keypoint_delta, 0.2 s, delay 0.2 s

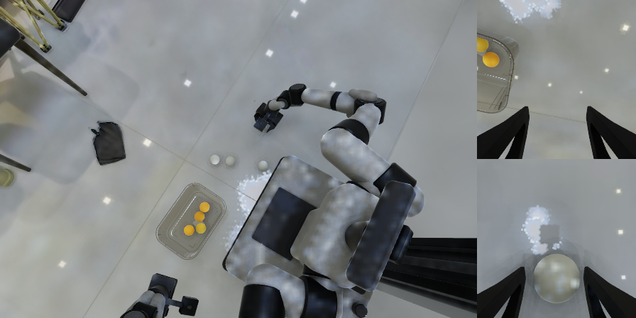R 102 1211 457, -27 90 -33, -83 -5 56, 53. L -220 960 -160, 0 100 -1, -27 -1 -96, 53. Camera 1239, 0 97 25, 100 0 0

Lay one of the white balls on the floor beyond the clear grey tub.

R499501499490500508509501495 L500500500499500496501500505
